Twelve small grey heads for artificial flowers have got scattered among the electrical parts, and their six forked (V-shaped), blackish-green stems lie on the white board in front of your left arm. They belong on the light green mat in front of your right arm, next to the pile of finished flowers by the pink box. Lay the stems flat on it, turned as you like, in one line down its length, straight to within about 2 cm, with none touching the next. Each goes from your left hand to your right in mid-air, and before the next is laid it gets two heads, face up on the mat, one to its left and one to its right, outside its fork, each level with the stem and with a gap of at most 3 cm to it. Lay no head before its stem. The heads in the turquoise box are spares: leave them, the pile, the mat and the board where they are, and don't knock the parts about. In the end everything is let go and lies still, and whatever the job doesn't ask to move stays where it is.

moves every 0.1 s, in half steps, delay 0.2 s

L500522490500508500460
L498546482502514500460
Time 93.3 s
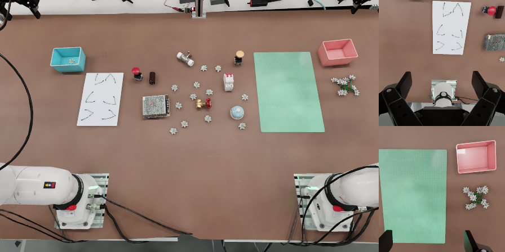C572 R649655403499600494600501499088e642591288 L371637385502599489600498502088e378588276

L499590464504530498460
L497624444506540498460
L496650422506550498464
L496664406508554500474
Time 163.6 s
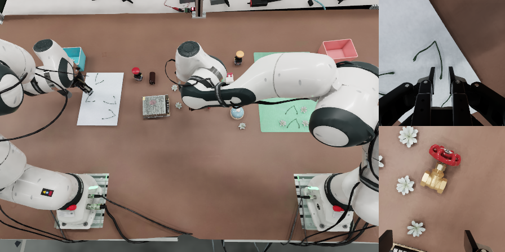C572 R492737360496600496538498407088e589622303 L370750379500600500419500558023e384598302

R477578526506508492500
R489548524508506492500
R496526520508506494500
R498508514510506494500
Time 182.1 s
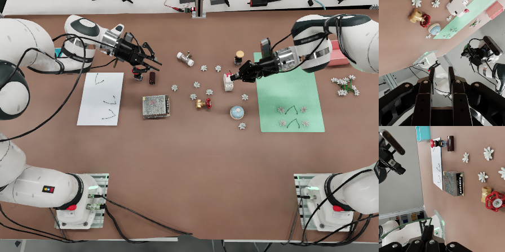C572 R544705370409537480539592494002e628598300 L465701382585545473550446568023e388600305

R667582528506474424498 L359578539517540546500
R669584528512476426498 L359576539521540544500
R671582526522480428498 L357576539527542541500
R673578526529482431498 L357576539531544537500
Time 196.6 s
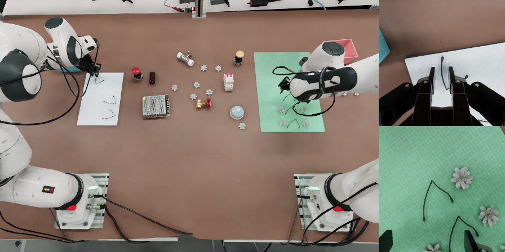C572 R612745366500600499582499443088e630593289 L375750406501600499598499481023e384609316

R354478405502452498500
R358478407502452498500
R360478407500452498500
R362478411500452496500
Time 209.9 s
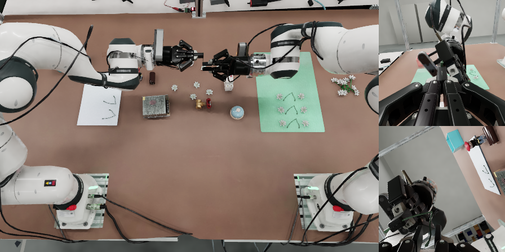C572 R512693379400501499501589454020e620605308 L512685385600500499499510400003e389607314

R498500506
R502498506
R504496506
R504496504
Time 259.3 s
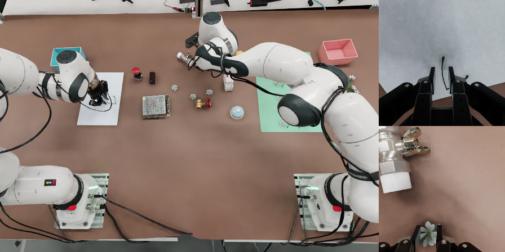C572 R515755417496600506577499564023e591651323 L393750368500600500534500594023e381595296

R584350490498490500490
R626354483496486498490
R671396474496482498490
R695434464494480498490
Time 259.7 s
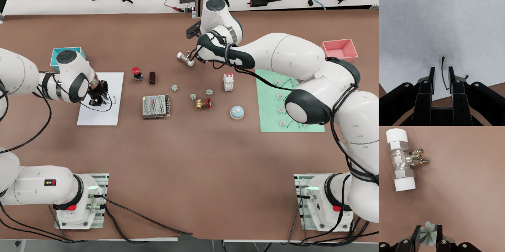C572 R518738419495600508575499567023e594641322 L393750368500600500534500594023e381595296

R703474458496480500490
R699498456498478502490
R691510456498478504490
R683512458498478506490
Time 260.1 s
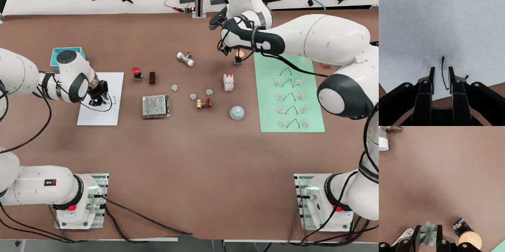C572 R546727419497600506567498574023e607621318 L393750368500600500534500594023e381595296

R679506462500478506490
R675502466500478508490
R673500468500480508490
R673498470500480508490
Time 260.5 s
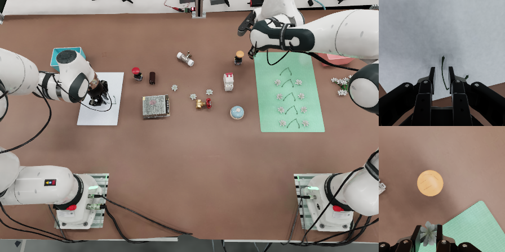C572 R576730416498600504557498582023e619611314 L393750368500600500534500594023e381595296

R671502474502480508490
R671508478502480508490
R662530481504480506490
R658548483504482506490
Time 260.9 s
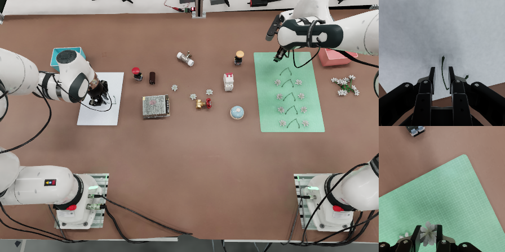C572 R605732412496600502546500589023e630605311 L393750368500600500534500594023e381595296

R622574489504486506490
R592592492504490506490
R548590501504496506490
R518586510
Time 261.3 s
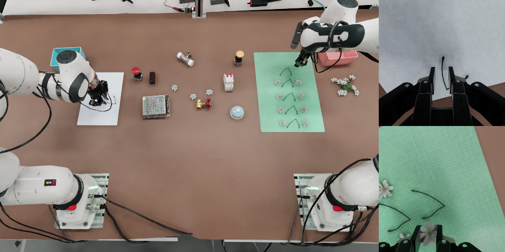C572 R630739409495600502536500593023e637605312 L393750368500600500534500594023e381595296

R500566516
R492548518
R492530520504502504490
R494518522504502504490
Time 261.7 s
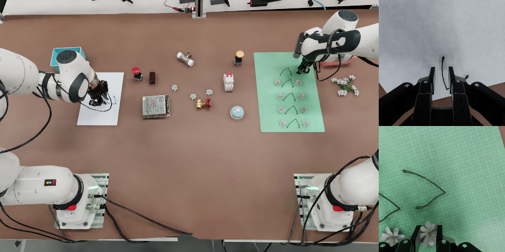C572 R635751407495600501534500594023e639608317 L393750368500600500535500594023e381595296

R495510524504502504490
R495506524504504504490
R495506524504504504490
R495506524504504504490
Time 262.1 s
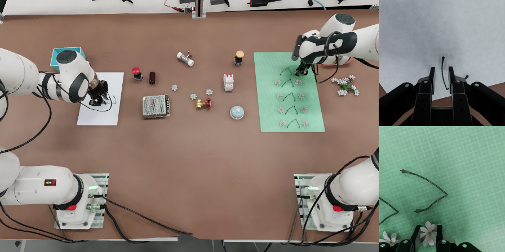C572 R635753406495600501533501594023e639610318 L393750368500600500535500594023e381595296

R495506524504504504490
R496506522502504504490
R498506516
R500506510
R502502502
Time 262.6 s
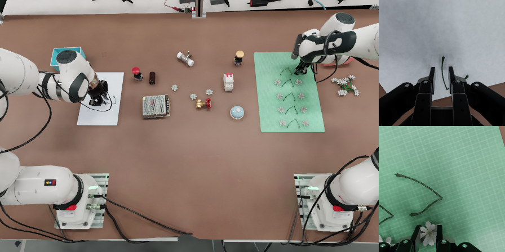C572 R634754409494600503535500594023e639611319 L393750368500600500535500594023e381595296

hold
R500498496
R500498496
R498498496
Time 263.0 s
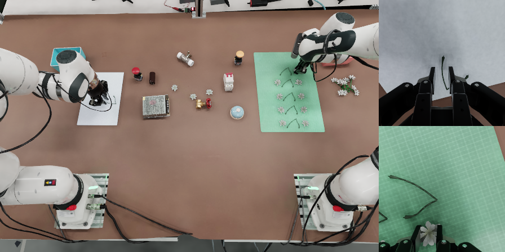C572 R634755410493600503535500594023e639612320 L393750368500600500535500594023e381595296

R498498496
R500498496
R500498496
R500498496
R500498496
R500496496500500500540
R500494496500500500540
R488476492500504500540
R476458489500508500540
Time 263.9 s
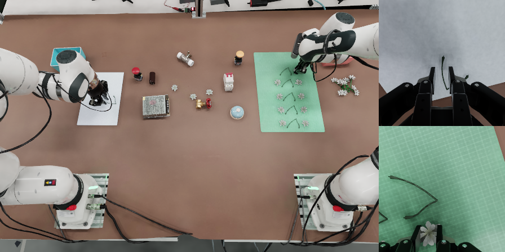C572 R634755410493600503535500594027e639612320 L393750368500600500535500594023e381595296

R436438479498526500540
R397424466498542498532
R359422453496556498520
R339428441496564496508
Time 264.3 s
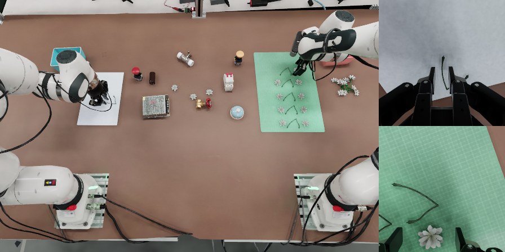C572 R630751410493600503540500592074e638610318 L393750368500600500535500594023e381595296

R339440435496570494500
R345450435496572494500
R355456439496572492500
R361460443496572492500
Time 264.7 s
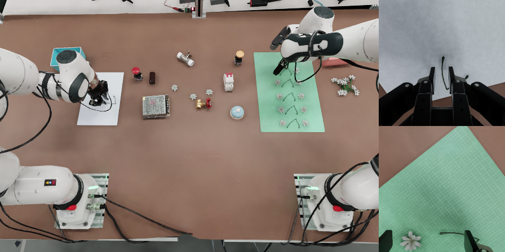C572 R603742405493600503566503575088e629605311 L393750368500600500535500594023e381595296

R363460449496572492500
R361458455496572490500
R359456461496572490500
R357454467498572490500
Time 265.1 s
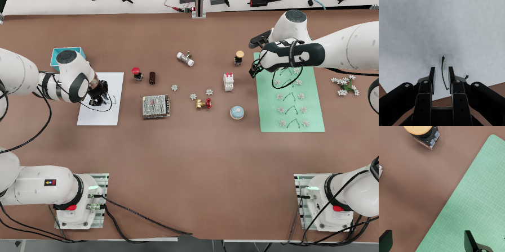C572 R577737395494600501588505547088e620603305 L393750368500600500535500594023e381595296

R353460471498572490500
R352468475500572490500
R350496481500572490500
R348522485500570488500
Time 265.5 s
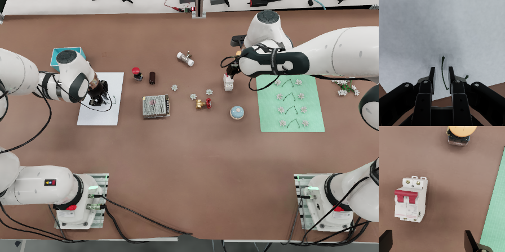C572 R553730387495600499599505513088e613604301 L393750368500600500535500594023e381595296

R366570493500562488500
R382608500500556488500
R420628512502540490500
R450630521504528492500
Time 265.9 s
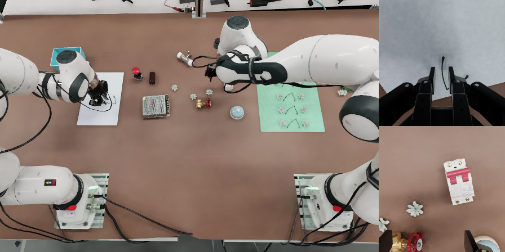C572 R530731380496600498598503481088e603609301 L393750368500600500535500594023e381595296

R471606527506518496500
R483578528506514498500
R487548524506510498500
R490528520506510498500
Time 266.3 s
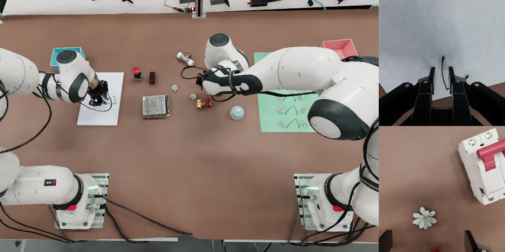C572 R523750379499600497595500469088e593620306 L393750368500600500535500594023e381595296

R490514518506508498500
R490506516506508498500
R492504516506508498500
R492504514506508498500
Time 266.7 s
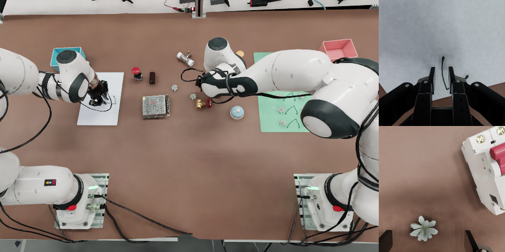C572 R523755380500600497595499468088e592623308 L393750368500600500535500594023e381595296

R494506514506506498500
R494506514504506498500
R494506512504506498500
R494506510
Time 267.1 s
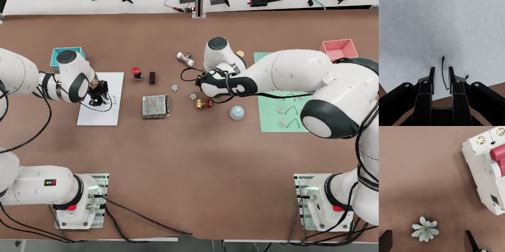C572 R522754380500600497594499467088e591624308 L393750368500600500535500594023e381595296

R496504506
hold
hold
hold
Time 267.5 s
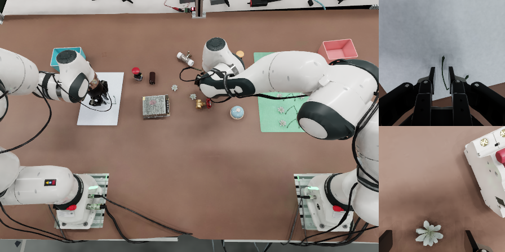C572 R521755382500600499594499465088e590625308 L393750368500600500535500594023e381595296

R504498500
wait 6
R504500496500498500460
R506500496500498500460
R504500496500498500460
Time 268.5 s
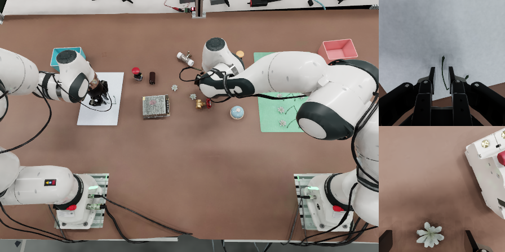C572 R521755382500600499594499465088e590625308 L393750368500600500535500594023e381595296

R504500496500498500460
R504500496500498500460
R504500496500498500460
R504500496500498500463
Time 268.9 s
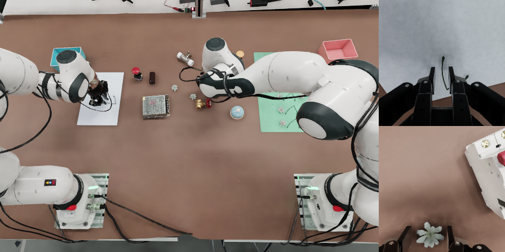C572 R521755382500600499594499465042e590625308 L393750368500600500535500594023e381595296

R504498496500498500476
R504474498500498500476
R502448496500498500476
R506398498
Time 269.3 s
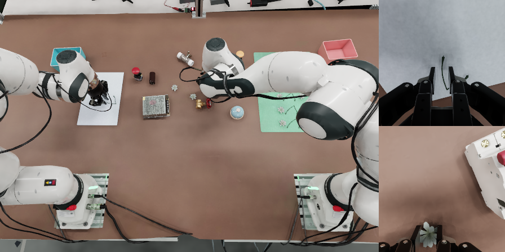C572 R521756382500600499594499465023e590625307 L393750368500600500535500594023e381595296

R510354496
R540338501498490498490
R570338507498484498490
R620386521498470498490
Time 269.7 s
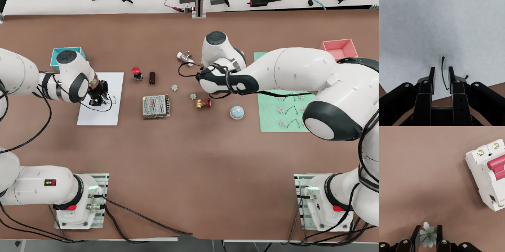C572 R520744383499600500594501466023e593620306 L393750368500600500535500594023e381595296

R655432533496460498490
R681478540496454496490
R689504544496450496490
R685512546498448498490
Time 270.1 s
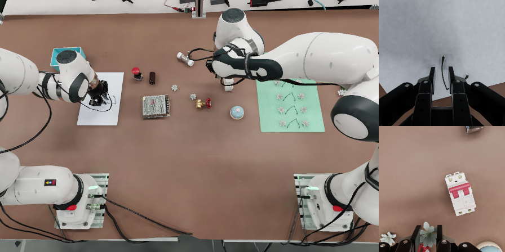C572 R535727388499600500598501480023e603609302 L393750368500600500535500594023e381595296

R677512548500448500490
R673506548500448500490
R671502548502448500490
R669500550502448500490
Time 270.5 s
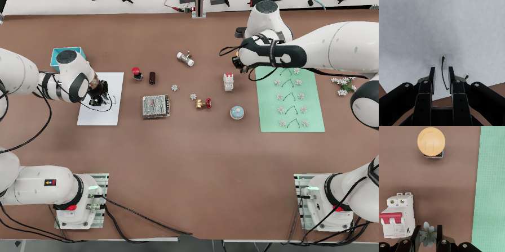C572 R564730397501600499600499505023e613605305 L393750368500600500535500594023e381595296

R669502550502448502490
R657524547500450500490 L500508500
R647546545500454500490 L500516500502502500500
R603578534500466500490 L500520500
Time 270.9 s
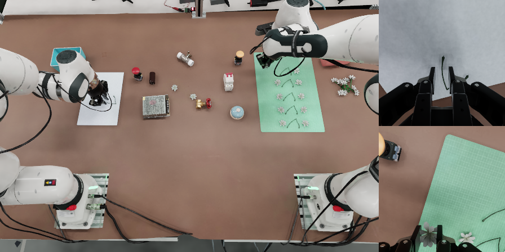C572 R590732405501600499595499531023e622604308 L393750368500600500535500594023e381595296

R565606529500476500490 L500520500
R524608520500486502490 L498516500
R498598516500490502490 L498512502
R488570514500494504490 L496508502
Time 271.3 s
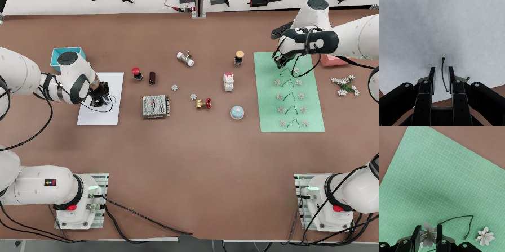C572 R609741408502600500588499547023e626607312 L393752367501600500535500594023e381596298

R486546516 L496506504
R490524518 L496506504
R492514520 L496508504
R492508522 L496506504
